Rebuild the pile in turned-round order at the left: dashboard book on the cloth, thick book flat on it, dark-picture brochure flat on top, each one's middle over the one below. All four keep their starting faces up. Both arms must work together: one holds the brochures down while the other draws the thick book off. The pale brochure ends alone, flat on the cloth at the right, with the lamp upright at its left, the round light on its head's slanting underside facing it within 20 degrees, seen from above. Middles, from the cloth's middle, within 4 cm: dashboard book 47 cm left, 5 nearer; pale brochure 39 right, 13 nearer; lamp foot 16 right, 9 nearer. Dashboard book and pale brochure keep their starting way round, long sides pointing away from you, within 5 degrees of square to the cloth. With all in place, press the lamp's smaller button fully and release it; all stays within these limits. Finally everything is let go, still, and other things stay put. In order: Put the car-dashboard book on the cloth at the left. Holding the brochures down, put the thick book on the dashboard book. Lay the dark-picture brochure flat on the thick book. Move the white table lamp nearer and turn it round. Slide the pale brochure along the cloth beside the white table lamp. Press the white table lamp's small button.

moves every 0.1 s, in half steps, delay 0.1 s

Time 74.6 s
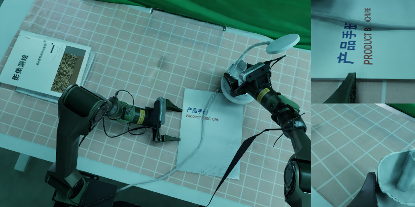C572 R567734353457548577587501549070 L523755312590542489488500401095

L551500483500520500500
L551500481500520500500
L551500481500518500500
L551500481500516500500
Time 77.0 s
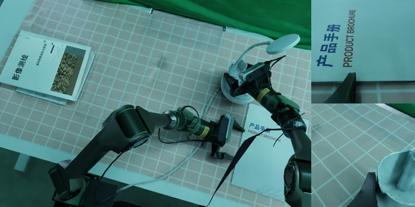C572 R567734353457548577587501549070 L573755294587541472470500405095

L552498484
L551500483
L551500481
L545500482
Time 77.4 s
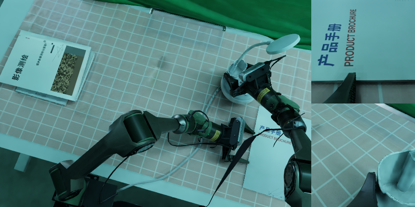C572 R567734353457548577587501549070 L582755292587541474471500404095

L539502484
L529502487
L524502489
L518502490
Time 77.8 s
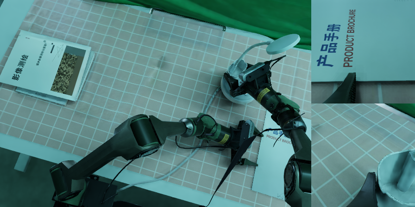C572 R567734353457548577587501549070 L588755289587541474471500404095

L515502493
L507502496
L503502495
L501502496
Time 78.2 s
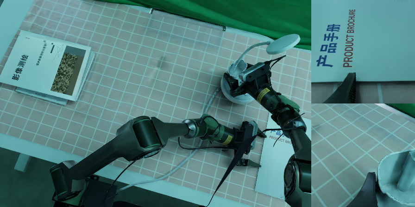C572 R567734353457548577587501549070 L590755289587541474471500404095

L501502496
L501502496
L501502496
hold
L472490504500500500500
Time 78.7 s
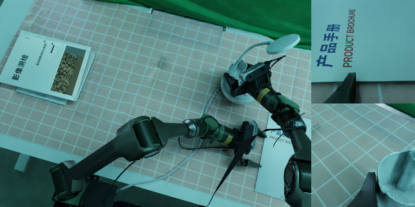C572 R567734353457548577587501549070 L590755289587541474471500404095

L443478513500498500500
L399466520501488502500
L369454531498478501500
L349442541498468499500
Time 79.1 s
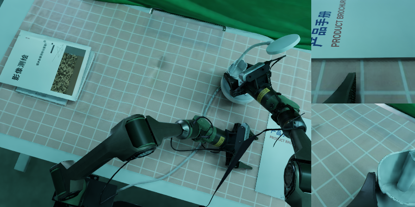C572 R567734353457548577587501549070 L580755287586545475472500404095

L345428547499464496500
R488502466500492500490 L347416546500462494500
R473504431500482500490 L351406545503464489500
R460504403500474500490 L352406542502464487500
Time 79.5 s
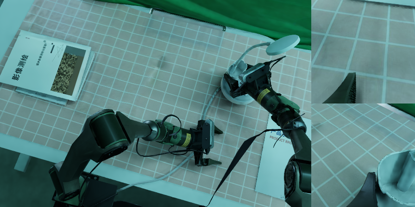C572 R567734351456548576587500550070 L551751292585552490490498401095

R453500393502468501490 L351408541502464487500
R450496390502466499490 L349412541503462489500
R450498388502466499490 L349414541505462490500
R449502386502466499490 L347420540504462493500
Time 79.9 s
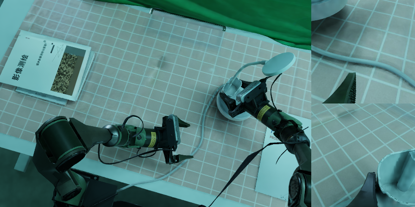C572 R561735335446548569579501562070 L525741296585552506508499400095

R449504386500466500490 L342426537503462495500
R451504385500464500490 L396446523503476495500
R450504383500464500490 L451464511502488493500
R463512417501474502490 L489474505504496493500
